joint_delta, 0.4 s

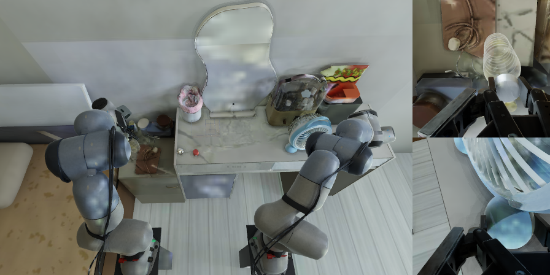R joints -30 56 -28 -80 56 94 32, 491 -682 184, 20 65 -73, 95 -32 -3, 59. L joints -4 19 16 -128 -19 154 28, 570 429 253, 15 -2 -99, 2 100 -1, 33. Camera -122 -17 1369, 51 0 -86, -2 -100 -1

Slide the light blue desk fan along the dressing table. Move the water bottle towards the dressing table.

R556392494301557597489460 L427504511512546491387467
